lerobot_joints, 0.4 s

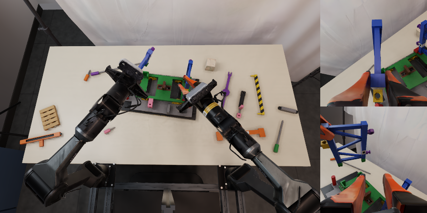R joints 36 67 -47 -14 -2 9, 316 -67 340, 79 57 -24, 60 -79 13, 29. L joints -30 79 -75 26 42 -9, 348 112 357, 80 -22 -56, -47 -81 -35, 18. Camera 2 -3 980, 33 3 -94, 2 -100 -3
{"right_j1.pos": 36.1, "right_j2.pos": 67.4, "right_j3.pos": -47.4, "right_j4.pos": -14.1, "right_j5.pos": -2.5, "right_j6.pos": 8.8, "right_grip.pos": 29, "left_j1.pos": -29.6, "left_j2.pos": 78.7, "left_j3.pos": -75.1, "left_j4.pos": 26.2, "left_j5.pos": 42.4, "left_j6.pos": -8.8, "left_grip.pos": 18}

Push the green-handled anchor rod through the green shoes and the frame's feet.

{"right_j1.pos": 30.1, "right_j2.pos": 49.6, "right_j3.pos": -39.4, "right_j4.pos": -16.8, "right_j5.pos": 22.6, "right_j6.pos": 9.4, "right_grip.pos": 28, "left_j1.pos": -25.6, "left_j2.pos": 90.6, "left_j3.pos": -82.4, "left_j4.pos": 23.6, "left_j5.pos": 48.3, "left_j6.pos": -31.4, "left_grip.pos": 0}
